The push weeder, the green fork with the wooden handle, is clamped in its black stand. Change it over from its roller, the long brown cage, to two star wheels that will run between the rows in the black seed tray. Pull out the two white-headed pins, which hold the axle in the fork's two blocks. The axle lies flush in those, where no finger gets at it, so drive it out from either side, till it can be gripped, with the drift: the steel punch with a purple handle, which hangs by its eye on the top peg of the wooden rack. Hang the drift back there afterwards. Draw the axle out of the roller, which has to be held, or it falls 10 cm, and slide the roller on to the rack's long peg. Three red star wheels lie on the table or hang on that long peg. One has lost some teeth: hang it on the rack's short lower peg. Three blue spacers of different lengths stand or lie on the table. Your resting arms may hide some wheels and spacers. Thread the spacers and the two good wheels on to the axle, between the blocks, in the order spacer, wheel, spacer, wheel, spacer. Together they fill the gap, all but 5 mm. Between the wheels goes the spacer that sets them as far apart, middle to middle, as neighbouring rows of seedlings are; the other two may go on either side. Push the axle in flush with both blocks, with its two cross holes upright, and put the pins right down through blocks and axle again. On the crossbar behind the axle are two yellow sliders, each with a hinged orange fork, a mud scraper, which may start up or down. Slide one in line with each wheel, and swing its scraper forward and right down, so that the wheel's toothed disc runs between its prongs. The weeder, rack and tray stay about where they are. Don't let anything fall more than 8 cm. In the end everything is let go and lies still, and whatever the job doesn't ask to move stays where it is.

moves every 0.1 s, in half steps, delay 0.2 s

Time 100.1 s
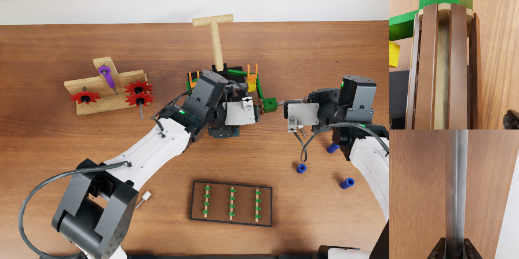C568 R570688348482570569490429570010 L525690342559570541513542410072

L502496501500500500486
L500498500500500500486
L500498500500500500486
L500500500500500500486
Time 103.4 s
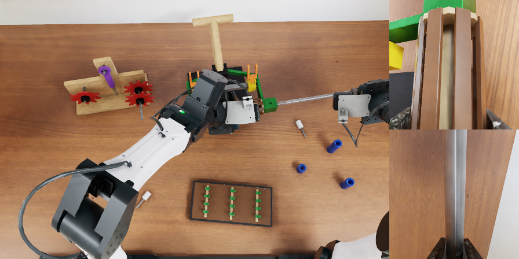C568 R601687353486570570489428569010 L525689342559569542513543410043

R498508496
R498510496498498506491
R498510496
R498510496498498506491
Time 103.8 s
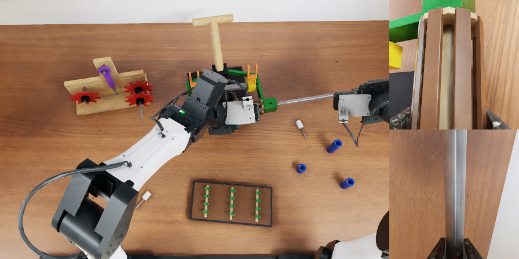C568 R601687353486570570489429569010 L525690342559570541513542410043

R498510496498498506491
R498510496498498506491
R497508497
R494506498
R494504498
R494504498
R494504498
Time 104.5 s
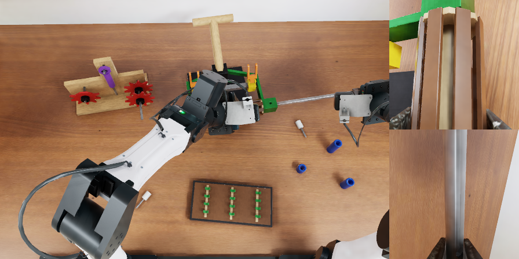C568 R602688353485570570490429569010 L525690342559570541513542410043

R494504498 L500496500
R494504498 L499492502
R494504498 L497484500
R494502498 L496476499
R494502498 L500458497
R496502499 L504438495
R496502499 L507420498507502495490
R496500499 L504408501510500495490
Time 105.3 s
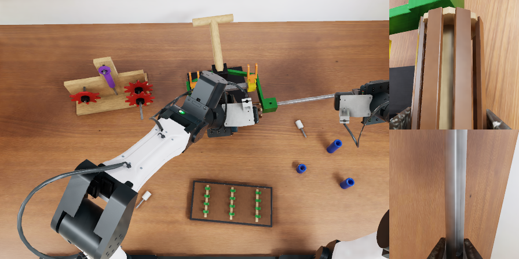C568 R602688353485570570490429570010 L525690339558572538511539409043

R496500499 L491402498510498495490
R496500499 L479400490510496495490
R496500499 L460404481511496496490
R496500499 L442410481511492499490
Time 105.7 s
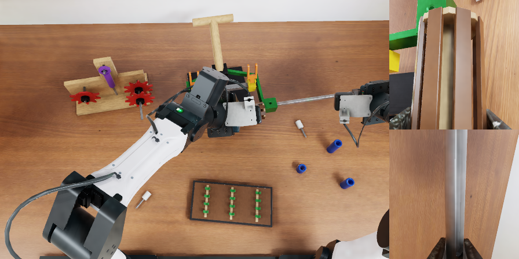C568 R602688353485570569490429570010 L525682336560572536509538408043

R496500499 L450428488511494496490
R493500499 L447448478507496498490
R490500499 L441464467
R489502498 L435466459
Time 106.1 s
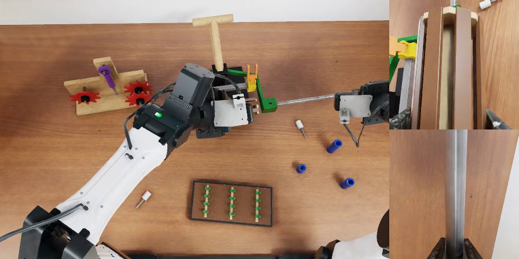C568 R602688353485570569490429570010 L517669332560569541514542410043

R480504496 L432464462501500498490
R474508493 L428470464501496496490
R469510489497498503491 L425480464498494496490
R472510489 L453490475
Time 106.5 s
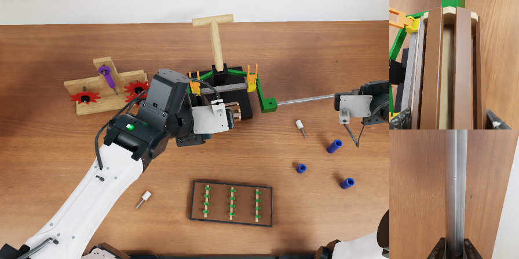C568 R602688353485570569490429570010 L506664326557570543517541411043

R466508487 L452500482497496495490
R461508484 L442514484492490493490
R455506482 L422522483488484492490
R459504486 L449510485492490493490
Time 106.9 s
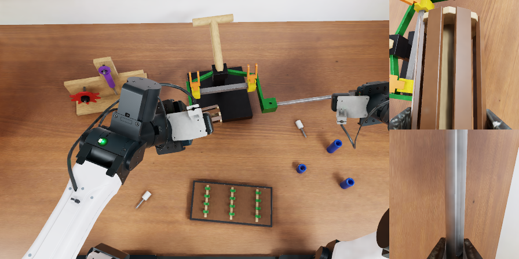C568 R599690353483571569492430570010 L495662322555570546524540411043

R455504485 L451510486494490492490
R454506486 L444516485492488491490
R448506484 L427522484489482491490
R457504486 L451514486494490492490
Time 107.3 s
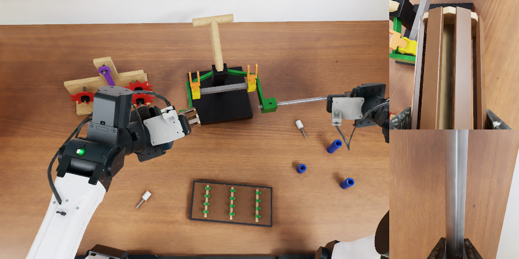C568 R596690352484570569492429570010 L483665320552570549535535413043

R452506485 L454512486494492492490
R449506485 L445516484492490491490
R444506483 L429520484492484491490
R452506485 L454514486497492492490
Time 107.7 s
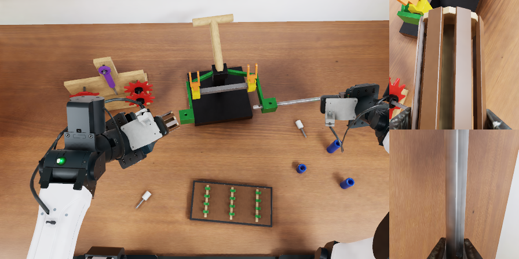C568 R593690351484571569492429570010 L472668318548571551546529416043

R451508484 L455512487497492492490
R448508484 L447514485495490490490
R441508483 L431520485492484491490
R449508482 L455514490497492492490
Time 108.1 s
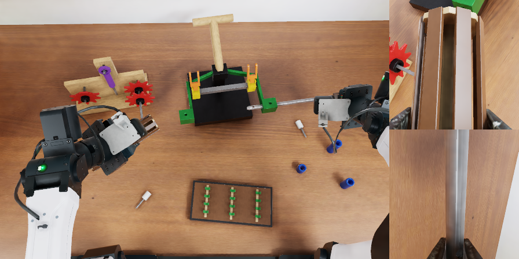C568 R589689351485571569491429570010 L460671316543572554557524422043

R451508484 L457520494495492490490
R446508482 L449530495492488488490
R441508483 L436540495488482487490
R439508482 L445552505488480487490
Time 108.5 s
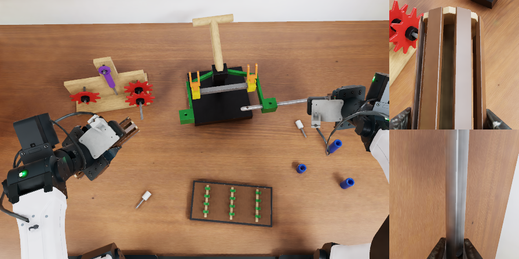C568 R585689350486571569491429570010 L449674315538573557566521428043

R436508482 L456562517489478485490
R436508482 L462566522488478484490
R442506484 L472574523485474481490
R448504487499496504491 L476578527485472481490
